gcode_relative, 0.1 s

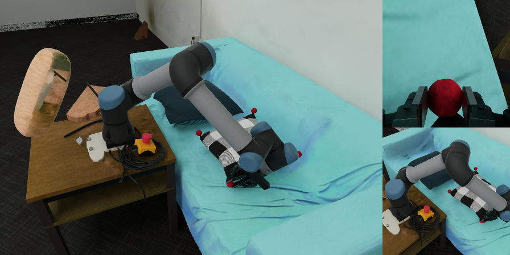R 399 -415 51, -58 40 -71, -60 38 70, 28. Camera -90 -1119 932, 32 75 -58, 92 -39 0

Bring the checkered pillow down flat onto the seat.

G91 G1 X-18.3 Y0.6 Z0.6 A-0.1 B0.7 C0.0 S0.1
